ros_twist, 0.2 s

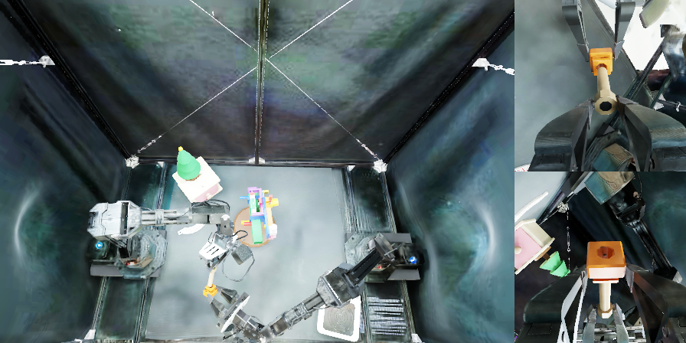R -155 148 149, 57 81 -12, -60 52 61, 35. L -78 148 227, -61 18 -77, -60 52 60, 21. Camera -217 19 1256, 44 -1 -90, 1 -100 2

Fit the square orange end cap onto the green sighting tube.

right_twist: {linear: {x: 0.000, y: 0.000, z: 0.000}, angular: {x: 0.00, y: 0.00, z: 0.00}}
right_gripper: {position: 0.000}
left_twist: {linear: {x: -0.006, y: -0.005, z: 0.000}, angular: {x: 0.00, y: 0.00, z: 0.00}}
left_gripper: {position: 0.000}
